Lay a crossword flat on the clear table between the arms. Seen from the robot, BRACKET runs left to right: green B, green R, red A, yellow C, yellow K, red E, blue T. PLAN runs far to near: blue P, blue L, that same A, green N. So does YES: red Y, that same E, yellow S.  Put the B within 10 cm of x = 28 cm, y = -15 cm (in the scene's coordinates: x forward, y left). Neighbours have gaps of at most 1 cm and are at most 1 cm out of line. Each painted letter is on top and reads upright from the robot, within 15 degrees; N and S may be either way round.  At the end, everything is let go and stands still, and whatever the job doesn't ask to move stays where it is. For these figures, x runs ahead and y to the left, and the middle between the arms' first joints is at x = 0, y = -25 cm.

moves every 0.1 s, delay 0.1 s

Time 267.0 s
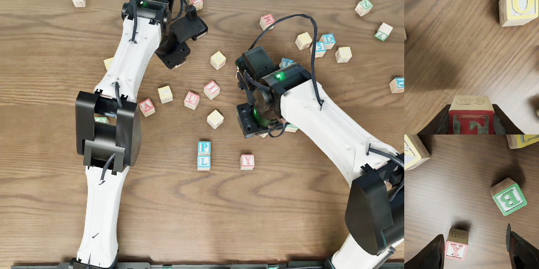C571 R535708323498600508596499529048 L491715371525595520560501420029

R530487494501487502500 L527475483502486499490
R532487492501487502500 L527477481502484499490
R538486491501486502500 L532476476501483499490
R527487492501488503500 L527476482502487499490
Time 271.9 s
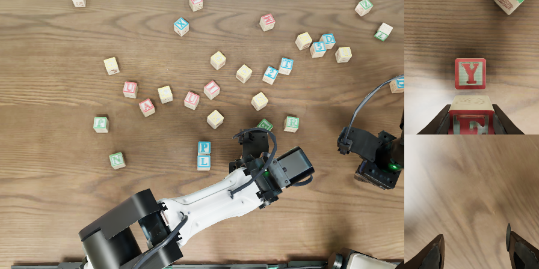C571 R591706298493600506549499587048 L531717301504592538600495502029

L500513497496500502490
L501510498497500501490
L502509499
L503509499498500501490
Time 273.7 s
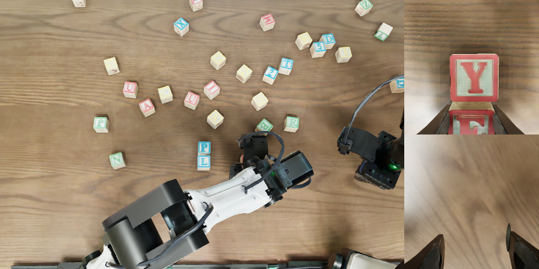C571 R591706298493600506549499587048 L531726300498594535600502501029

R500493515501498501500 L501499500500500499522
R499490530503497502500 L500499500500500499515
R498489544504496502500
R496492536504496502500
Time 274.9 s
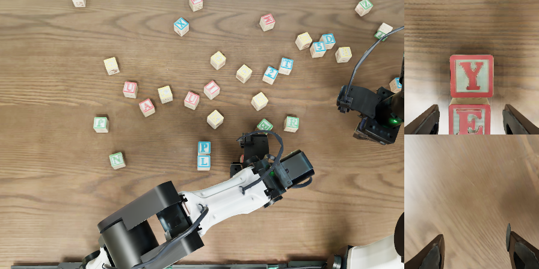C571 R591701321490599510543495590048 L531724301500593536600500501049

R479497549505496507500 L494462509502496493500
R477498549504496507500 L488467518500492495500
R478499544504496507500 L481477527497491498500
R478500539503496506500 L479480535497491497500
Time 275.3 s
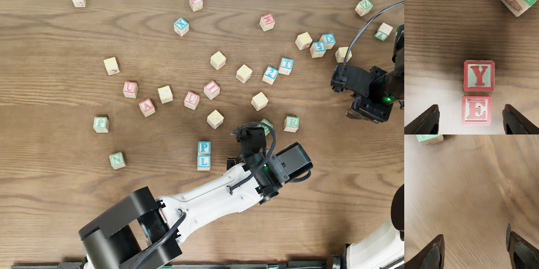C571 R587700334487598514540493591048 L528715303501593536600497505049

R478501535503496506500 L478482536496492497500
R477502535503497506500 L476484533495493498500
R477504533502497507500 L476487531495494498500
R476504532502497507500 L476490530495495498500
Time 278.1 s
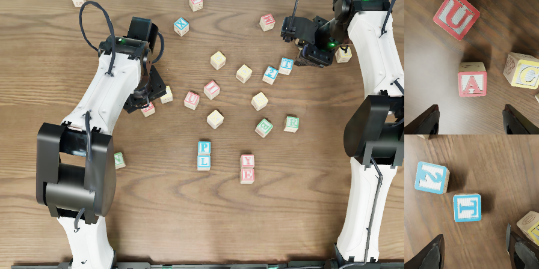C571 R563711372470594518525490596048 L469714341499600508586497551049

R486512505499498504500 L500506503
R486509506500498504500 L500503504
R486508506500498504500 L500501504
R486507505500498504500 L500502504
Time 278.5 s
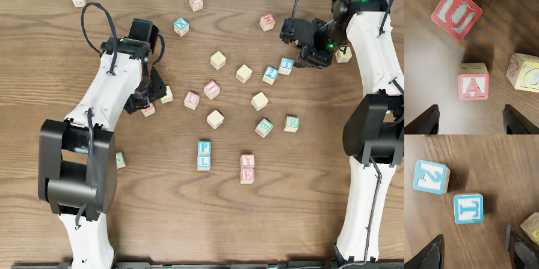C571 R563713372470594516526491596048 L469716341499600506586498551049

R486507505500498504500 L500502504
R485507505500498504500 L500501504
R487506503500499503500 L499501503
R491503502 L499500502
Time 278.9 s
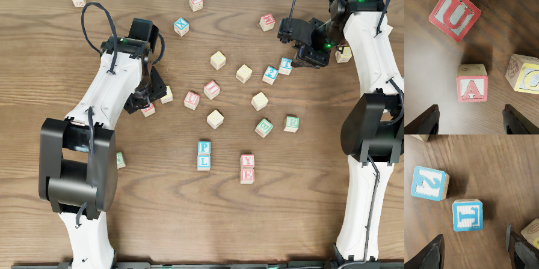C571 R561714373468593516525492597048 L469716342500600506586497551049

R496500502
hold
hold
hold
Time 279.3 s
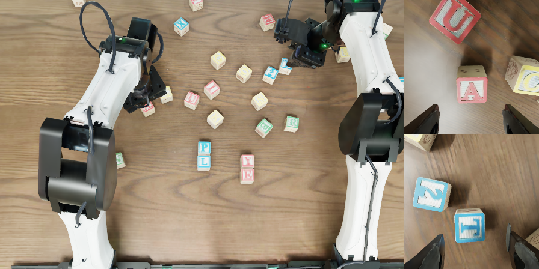C571 R559714373467593516524492597048 L469716342500600506586497551049

hold
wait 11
R499511498498500501500
R497521497496499502500
R498528496494499502500
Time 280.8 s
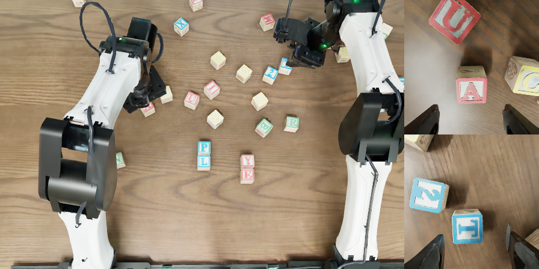C571 R559715374466593516525492597048 L469716342500600506586496551049

R498531497494499502500
R498525499496499502500
R498516502
R498507502
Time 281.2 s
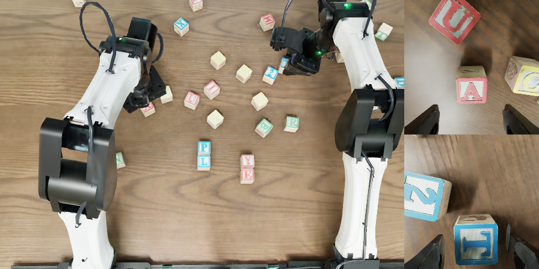C571 R559724373466593511525498597048 L469716342500600506586496551049

R498503501
R498503499
R498503499
R499503499
R499503499
R499503499
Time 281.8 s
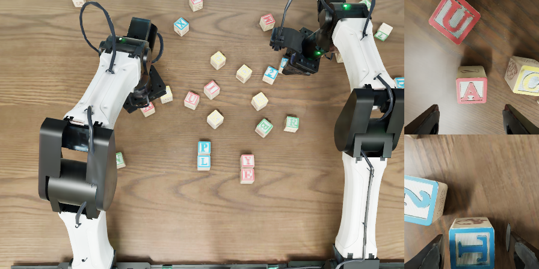C571 R558725373465593511525497597048 L469716342500600506586496551050

R499502499
R500501500
hold
R501500500500500500465
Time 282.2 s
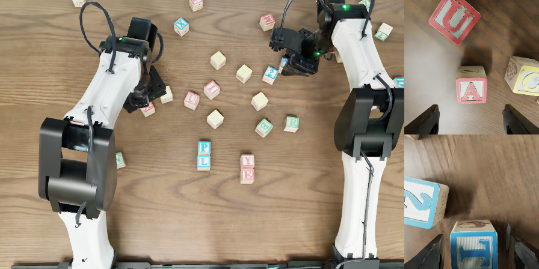C571 R558726373464593511524498597048 L469716342500600506586496551050

R501499500500500500465
R500498500500500500484
R500498501500500500485
R500498501500500500485
R500498502
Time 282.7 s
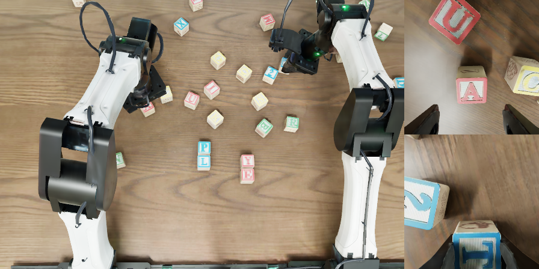C571 R558726373464593510524498597030 L469716342500600506586496551050

R500498502
R500485502503500500490
R500472501504500500490
R500456501507500500490
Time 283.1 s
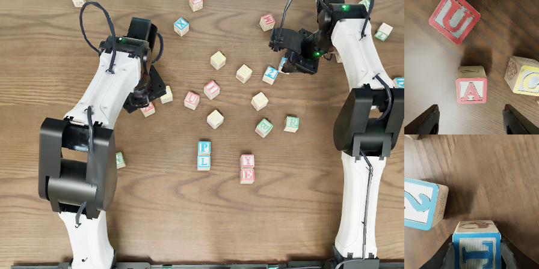C571 R558726373464593510524499597030 L469716342500600506586496551050

R500441503511500499490
R495438500512498499490
R490443493511497499490
R483455479507496499490
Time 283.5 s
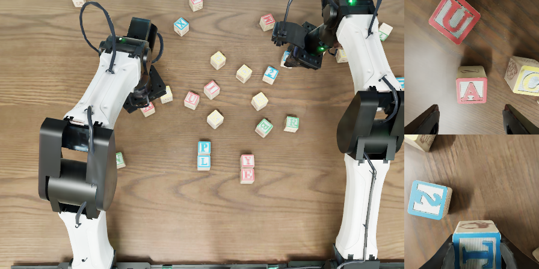C571 R558716373464592515524494597030 L469716342500600506586496551050

R475465471505495499490
R475469473504496500490
R477468471505496500490
R480468468506497500490
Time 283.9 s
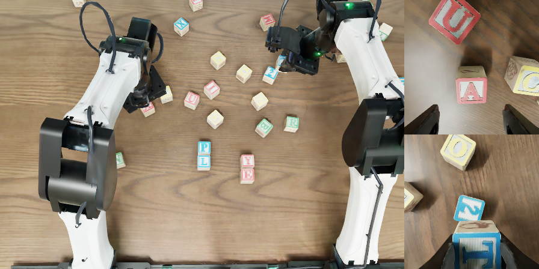C571 R551710364463592514519492598030 L469716342500600506586496551050

R482470468505498500490
R482472466505498500490
R482475463505498500490
R484479463504498500490
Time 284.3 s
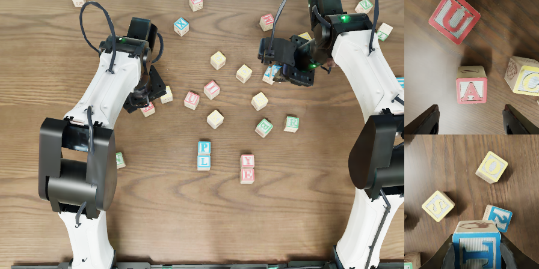C571 R546705354462591515514490598030 L469716342500600506586496551050

R486481462504498500490
R487484460504498500490
R489487459504499500490
R490488458504499500490
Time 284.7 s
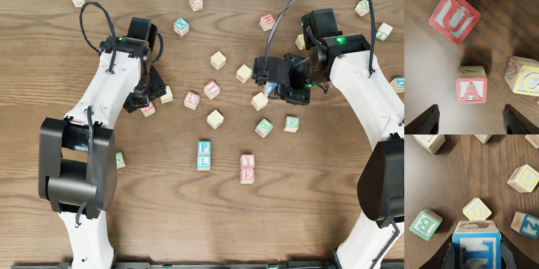C571 R542703342461591515510488599030 L469716342500600506586496551050

R491491457504499500490
R493493457504499500490
R494496457504499500490
R496499456504499500490
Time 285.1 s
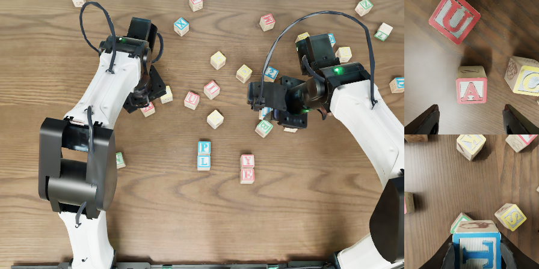C571 R538703328460590515507486599030 L469716342500600506586496551050

R497502455503499500490
R499505456503499500490
R500508457504499500490
R501509458503499500490
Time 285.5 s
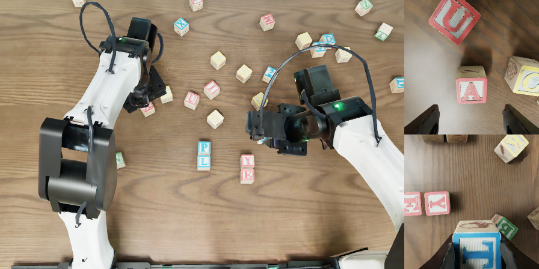C571 R537705314459590516503484599030 L469716342500600506586496551050

R501506469
R502506475503500500490
R503507478503499500490
R503508476503499499490
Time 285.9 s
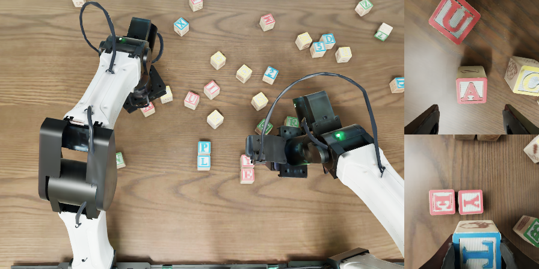C571 R538708304458589515501483599030 L469716342500600506586496551050

R502505481503499499490
R501507488502500499490
R502508494500501498490
R502510496499501498490
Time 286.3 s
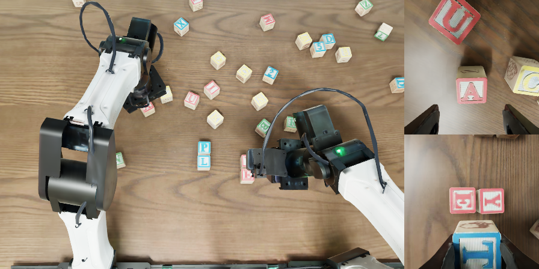C571 R538710299457589515499483598030 L469716342500600506586496551050

R503512496497501497490
R503513496497501497490
R503513496497501497490
R502510497498501498490
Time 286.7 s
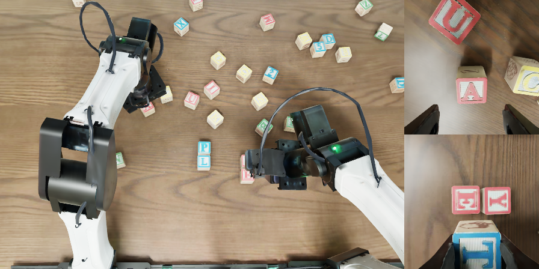C571 R538713299458590512499487599030 L469716342500600506586496551050

R502508497
R502505497
R502503497
R502503496
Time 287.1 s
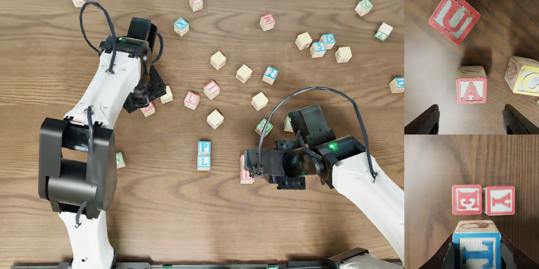C571 R538715299459590510498488599030 L469716342500600506586496551050

R502503497
R502502497
R502500498
hold
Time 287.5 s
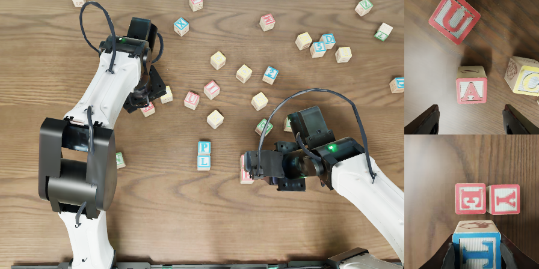C571 R538716298459591510499489599030 L469716342500600506586496551050

R501498501
R500498501
hold
hold
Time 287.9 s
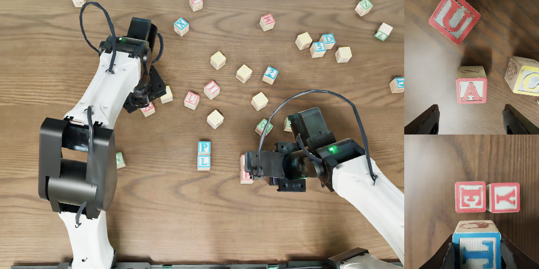C571 R538715298460591511499488599030 L469716342500600506586496551050

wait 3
R501509497497500498490 L500509500498500501500
R502516496494500497490 L500516499496500501500
R502518495493500497490 L500518499496500501500
R502520496492500497490 L500515500497500501500
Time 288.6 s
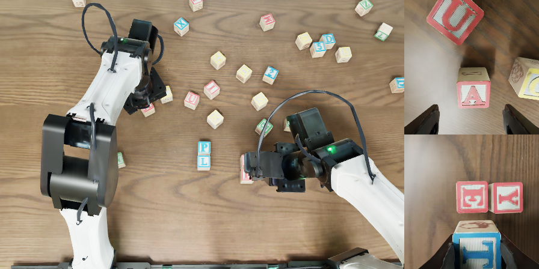C571 R538717297461592509499489599030 L469719342500600503586498551050

R501517498494500498490 L501511501
R501516499495500498490 L501511501498500500500
R500513499495500498490 L501511500
R501512498495500498490 L500509500
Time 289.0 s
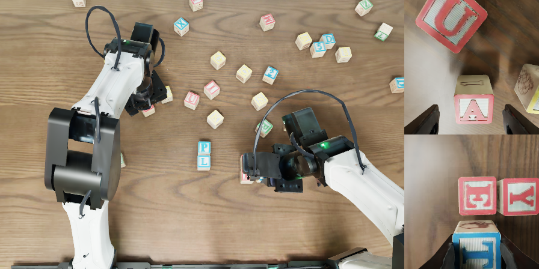C571 R539721297463593505499494600030 L469723342499600501586500551050

R499511500496500499490 L500507501
R498510503 L500507501499500500500
R497510503498500501490 L500509500
R498508502 L500508499
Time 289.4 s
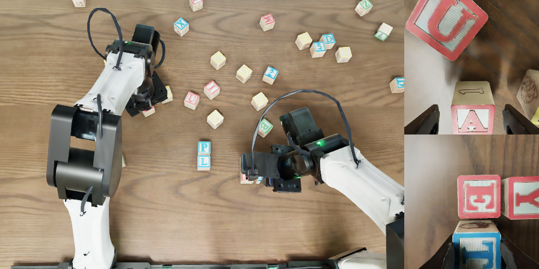C571 R538724297463593503499496600030 L469726342499600500586500551050

R498506499 L500503500
R499505498497500500490
R499505497497500500490
R499505498497500500490
R499505497497500500490
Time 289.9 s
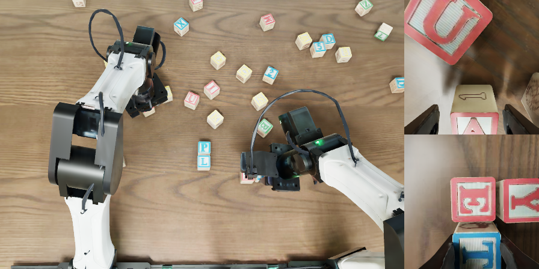C571 R538725298463593504499496600030 L469727342499600499586501551050

R499503498
hold
hold
R499500500499500501523 L500500500500500500465
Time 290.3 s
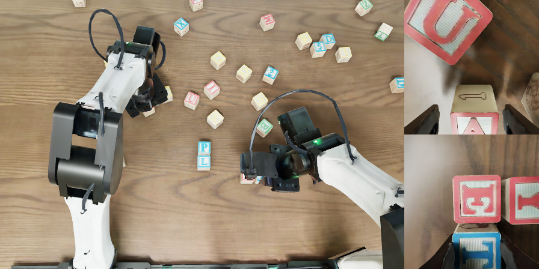C571 R538726297464593502499498600030 L469727342499600499586501551050

R499499500499500501523 L500500500500500500465
R499499501500500501516 L500500500500500500482
R499498501 L500500500500500500486
L500500500500500500486
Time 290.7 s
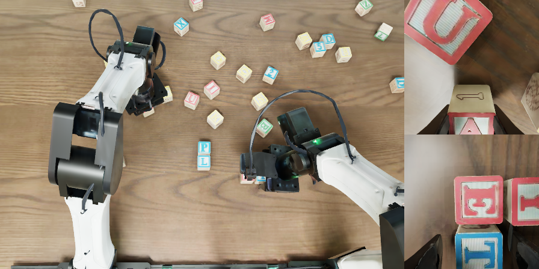C571 R538726297463593501499498600051 L469727342499600499586501551029

L500500500500500500486
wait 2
R500489502503500501500 L500488500502500500490
R500480502506500502500 L500476501504500500490
R499468503510500504500 L500461501508500499490
R499462505512500505500 L501447503512500498490
R502467511509502501500 L512445497511505498490
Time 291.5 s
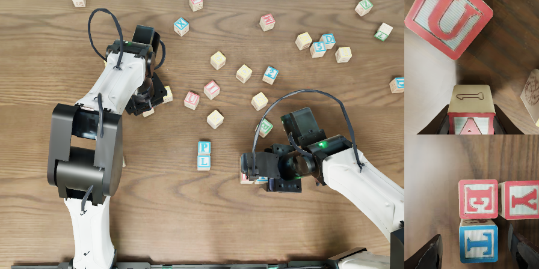C571 R538720297461592506499493600051 L469724342499600501586500551029

R506472518505504498500 L522454488508510499490
R510479527504505494505 L531471479504513499490
R514484531504506492505 L539480472503514499490
R519491533503507490500 L540483467502514499490
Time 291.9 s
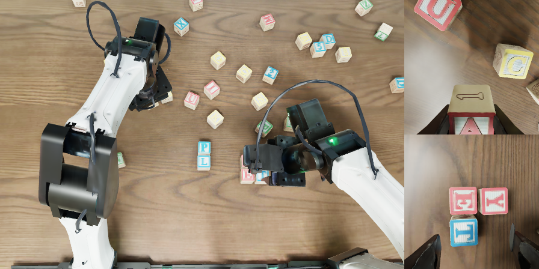C571 R537711301461591510500489599055 L474713340501600509589495546029

R518495526502506491500 L529484474502511499490
R520495526502505490500 L527485473503510499490
R522495527502506489500 L528486469503510499490
R524495532503506488500 L533486465503511499490
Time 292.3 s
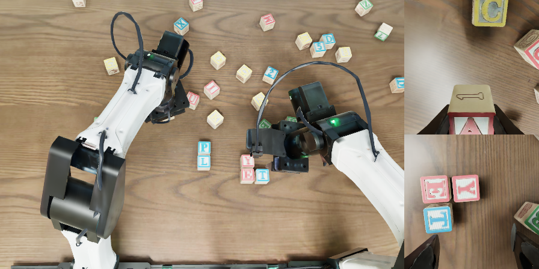C571 R541709308468594511504489599056 L484711331502600508593495536029

R520497525503505490500 L526486475504508498490
R522498525502504490500 L523488474504508498490
R525498526502505489500 L523490469503508498490
R527497531502505488500 L527490461503511498490
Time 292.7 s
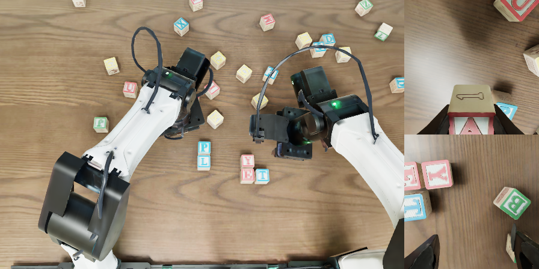C571 R545708315475596513508489599056 L492710323504600508596494526029

R522498523502504490500 L520489472503508498490
R524499523502503489500 L517490472503507498490
R527500524501504488500 L518493467503508497490
R530500528501504488500 L520495460503510497490
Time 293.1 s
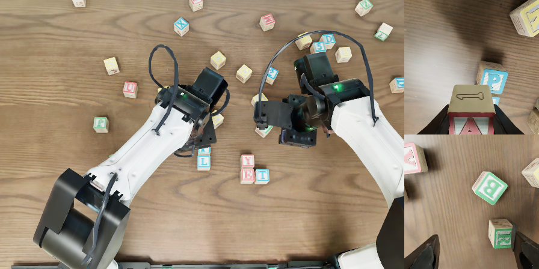C571 R549707322483597514511488599056 L499710313505599509598493517029

R525500521502503490500 L515493471503507498490
R523503517502503490500 L511496476502507498490
R521505515501503491500 L509500478502508498490
R522507516500504491500 L508502476502509499490
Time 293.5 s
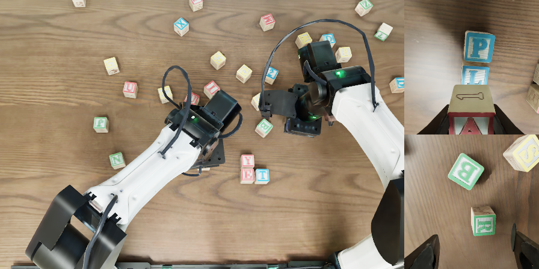C571 R554708328489598515514487598056 L503711305507599509599492509029

R521506513500503492500 L507499480502509499490
R517507509500502493500 L505500487501506499490
R514508507499502494500 L503501492501505500490
R512509506499501495500 L502503494500504500490
